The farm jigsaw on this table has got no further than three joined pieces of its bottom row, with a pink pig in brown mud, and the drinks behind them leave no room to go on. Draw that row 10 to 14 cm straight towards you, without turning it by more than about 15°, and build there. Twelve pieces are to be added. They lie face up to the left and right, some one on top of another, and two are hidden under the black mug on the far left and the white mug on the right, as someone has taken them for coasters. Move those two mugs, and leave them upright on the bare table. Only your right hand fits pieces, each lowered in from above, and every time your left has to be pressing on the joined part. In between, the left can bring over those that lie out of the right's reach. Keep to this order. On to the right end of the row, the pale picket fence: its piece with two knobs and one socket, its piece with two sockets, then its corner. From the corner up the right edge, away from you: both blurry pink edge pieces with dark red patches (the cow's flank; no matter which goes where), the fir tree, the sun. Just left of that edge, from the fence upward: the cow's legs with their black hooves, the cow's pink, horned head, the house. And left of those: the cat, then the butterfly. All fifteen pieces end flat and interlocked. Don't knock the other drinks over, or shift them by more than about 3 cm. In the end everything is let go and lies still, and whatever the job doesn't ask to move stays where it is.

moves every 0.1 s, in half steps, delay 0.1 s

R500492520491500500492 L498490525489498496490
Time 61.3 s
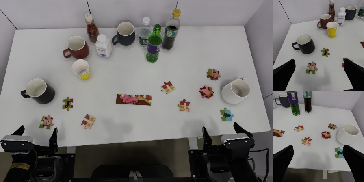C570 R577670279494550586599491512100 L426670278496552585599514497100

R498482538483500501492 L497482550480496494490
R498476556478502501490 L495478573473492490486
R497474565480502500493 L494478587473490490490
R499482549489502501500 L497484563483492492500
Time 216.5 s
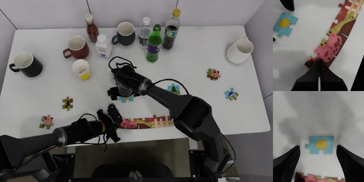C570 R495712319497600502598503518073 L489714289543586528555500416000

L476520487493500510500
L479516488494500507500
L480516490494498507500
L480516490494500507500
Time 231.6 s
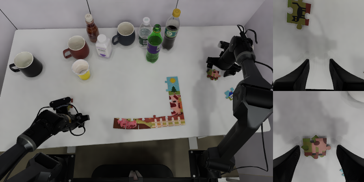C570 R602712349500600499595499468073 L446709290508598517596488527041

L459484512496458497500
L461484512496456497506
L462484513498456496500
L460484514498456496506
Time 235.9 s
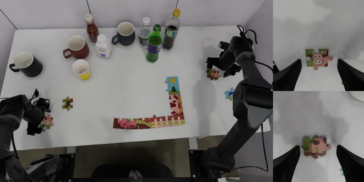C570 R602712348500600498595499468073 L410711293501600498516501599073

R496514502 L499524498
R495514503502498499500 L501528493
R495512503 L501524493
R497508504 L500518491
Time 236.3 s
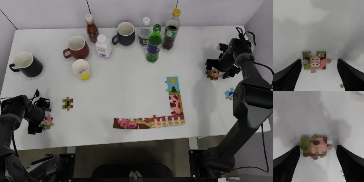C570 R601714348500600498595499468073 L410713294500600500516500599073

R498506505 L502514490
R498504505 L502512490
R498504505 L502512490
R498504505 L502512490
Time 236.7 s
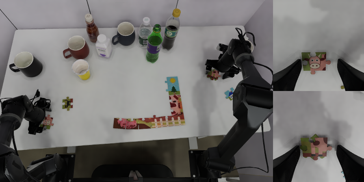C570 R602714348500600498595499468073 L410714294500600499516501599073

R499504503 L501508493
R498504501 L500504496
hold
hold
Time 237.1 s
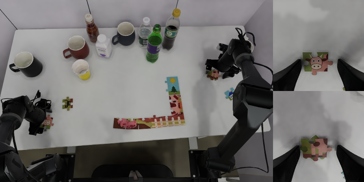C570 R602714348500600499595500468073 L410715293501600498516502599073

hold
R498502501498500501480 L500504500
R500502500498500501480 L500506500
R500486500500500500490 L500504500
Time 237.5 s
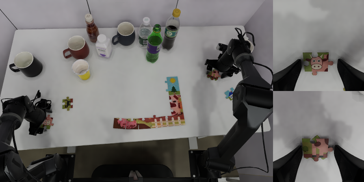C570 R601715348500600499595500468060 L410715293501600498516502599073

R502472499500500500494
R486464489500498500494
R469456477500494500494 L500504500
R447462463500490500504 L500504500
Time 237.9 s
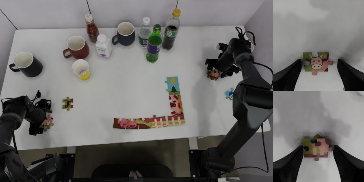C570 R600712348500600499595500469060 L410715293501600498516502599073

R434474449500488500500 L500504500
R439484451499490498500
R440490453502490499490
R439490456504490498490 L500504500
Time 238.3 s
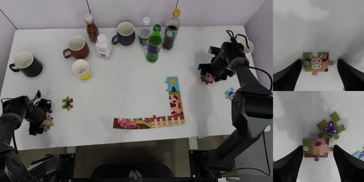C570 R588709339500600497597500477059 L410715293501600498516502599073

R436492453504488498490
R457490469504492498504
R458490471504492498490 L500504500
R450490464503492496493
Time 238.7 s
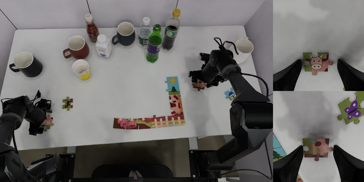C570 R580709332500600497599500483059 L410715293501600498516502599073

R438492456503490496493
R457492469504492498493
R460492470505492497490
R452492463505490497490
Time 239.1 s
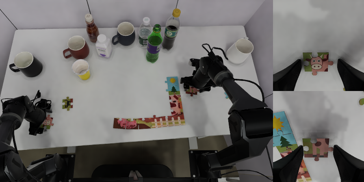C570 R570709325501600497599499489059 L410715293501600498516502599073

R439494456504490498490
R457494469504494498490 L500504500
R460494470504494498490
R450494464504490498490 L500504500
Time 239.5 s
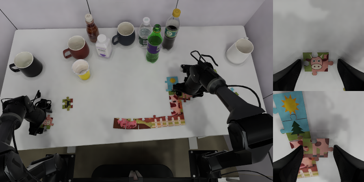C570 R562709319501600497600499495059 L410715293501600498516502599073

R439494456504488498490
R459494469504492498490 L500504500
R463496473504494498490
R463500473504494498490 L500504500
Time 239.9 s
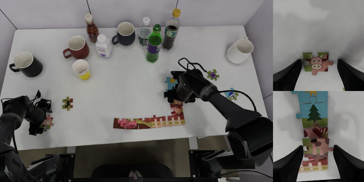C570 R553709312502600497600498501059 L410715293501600498516502599073

R460500472504492498490
R465500477504494498490
R474498481504496500490 L500504500
R481502487
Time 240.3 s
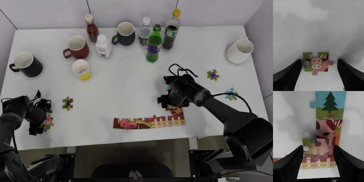C570 R545710307503600497600497506059 L410715293501600498516502599073

R487506491504498500490
R490506493
R492508497 L500504500
R492508497504498498490
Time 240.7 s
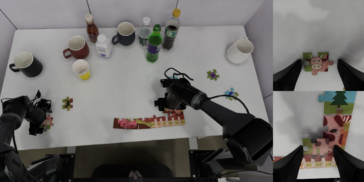C570 R543711305502600498600498506059 L410715293501600498516502599073

R494510496
R496510495 L500504500
R499506498
L500504500
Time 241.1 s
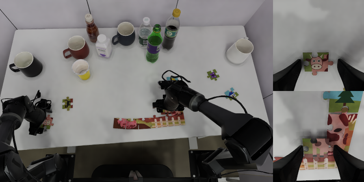C570 R542712304502600499600498507059 L410715293501600498516502599073

R504502503
R504502503
R504500503
L500504500
L500504500
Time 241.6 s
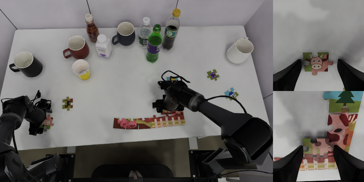C570 R542712305503600499600497507059 L410715293501600498516502599073

hold
hold
L500504500502502499479
L500504500502502499479
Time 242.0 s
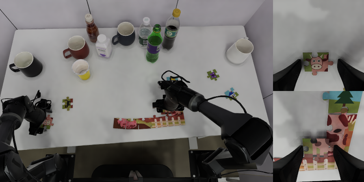C570 R542712305503600499600497507059 L410715293501600498517502599063

L500490500502502499490
L502474499502500499493
L515462504502504499493
L527450510502510499494
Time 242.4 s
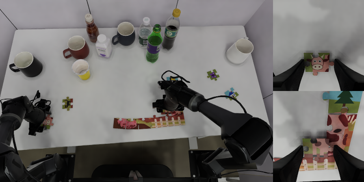C570 R542712305503600499600497507059 L410713293501600498518502598060

L551456518502520499504
L570464522502526499490
L555476518503518501490
L558482519503520501504
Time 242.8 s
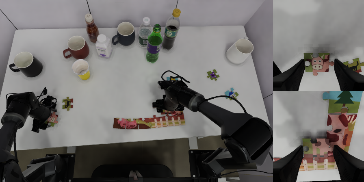C570 R542712305503600499600497507059 L420709295502600497530502595059

L566486522503524501500
L568488523503526501500
L573492523500528500500
L577492523500530500500
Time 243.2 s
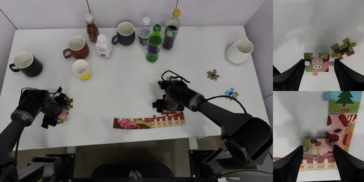C570 R542712305503600499600497507059 L431708299501600498544501590059

L573492523500528500500
L575492524501528502500
L578492525501530502500
L573492523501528502500
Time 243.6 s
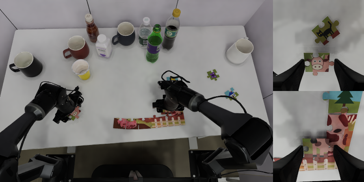C570 R542712305503600499600497507059 L444708302501600498560501580059

L575492522500528500500
L577494523500530500500
L574494521501528502500
L576492522503530501500
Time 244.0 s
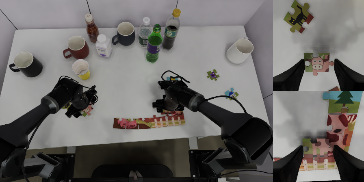C570 R542712305503600499600497507059 L456708306501600497571501571059

L579492523501532502500
L574492521501532502500
L574492521500532500500
L578492521500534500500
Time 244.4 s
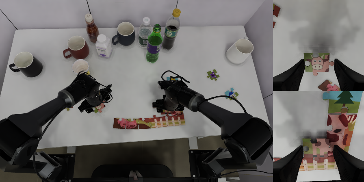C570 R542712305503600499600497507059 L468708309500600498582501558059

L574492521501532502500
L576492520501532502500
L580492520501534502500
L574492521500532500500
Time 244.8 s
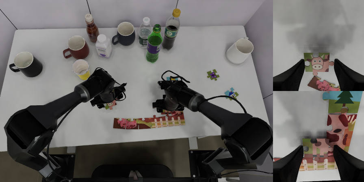C570 R542712305503600499600497507059 L481708313500600497590501543060

L568500517500530500500
L558506515500526500500
L552508511501522502500
L544504508502518499500
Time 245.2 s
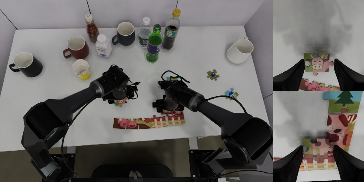C570 R542712305503600499600497507059 L492710316499600497596502528060

L531500505502514499500
L522502505502512499500
L518504505502508499500
L515506504502508499500
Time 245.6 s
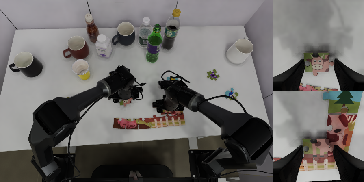C570 R542712305503600499600497507059 L496713317498600497598502521060

L518506505502506499500
L518506505502506499500
L519504507504506498500
L516500506504506498500
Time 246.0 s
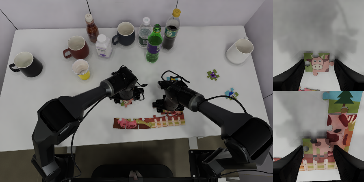C570 R542712305503600499600497507059 L498715317497600496598503519060

L513500505504504498500
L510500502
L508500503
L508500503
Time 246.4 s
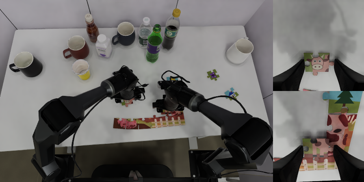C570 R542712305503600499600497507059 L498715317498600497598503518060

L507500501
L507498501
L504500500
hold
hold
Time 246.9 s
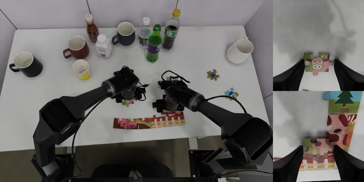C570 R542712305503600499600497507059 L499715317498600498598502518060

hold
L500500500500500500514
L500500500500500500513
L500500500500500500507
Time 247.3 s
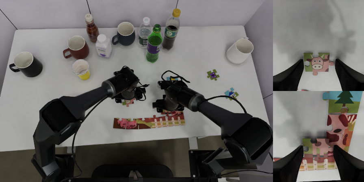C570 R542712305503600499600497507059 L499715317498600498598502518071

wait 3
L500484500
L500470500
L495458489505514496494
L490452478507526492494
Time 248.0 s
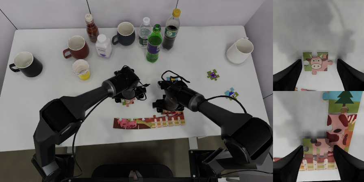C570 R542712305503600499600497507059 L500714317499600498599502516069

L486456471512536488489
L487466468516538486492
L490478469516540486489
L491484471517540485492
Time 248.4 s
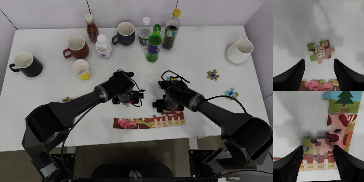C570 R542712305503600499600497507059 L497709311504600504600496495054

L489486472518540487489
L491486471518538487492
L491486471518538487489
L491488471520538486492
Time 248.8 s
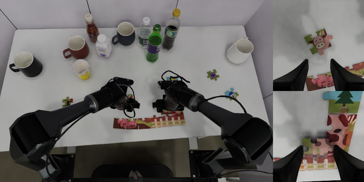C570 R542712305503600499600497507059 L496709306511599509596492475042

L489488472521540488489
L491488471521540488492
L492486473521538488489
L492488473521538488492
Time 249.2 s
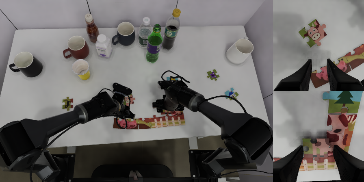C570 R542712305503600499600497507059 L493709301519597515588490453027

L491490471523538487489
L491492471524538489492
L491498471524536489491
L492504473522536490494
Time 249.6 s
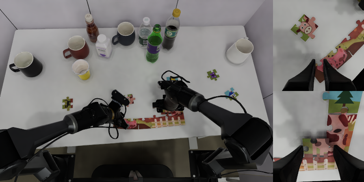C570 R542712305503600499600497507059 L491709295529593521573493432011

L492510473522534490488
L491514476522532490491
L495506485515520491500
L494504492510512493500
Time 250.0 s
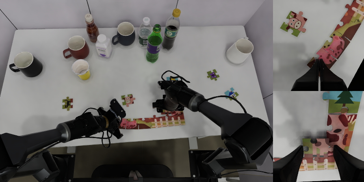C570 R542712305503600499600497507059 L489713290536590524558499419000

L493504494506504495500
L490506493506502493500
L492502497504500494500
L492504497
